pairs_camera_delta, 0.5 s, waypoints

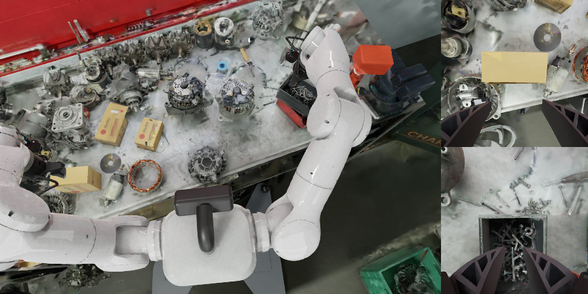R 291 -252 1113, -5 17 98, 62 -76 17, 22. L -542 96 946, 0 35 94, 99 -11 4, 70. Camera 1150, -1 -35 -94

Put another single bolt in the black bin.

R: position x=-81 y=-17 z=+57 rotation rx=-3.2 ry=-0.7 rz=-13.7 grip=+6 | L: position x=+0 y=+0 z=+0 grip=+1
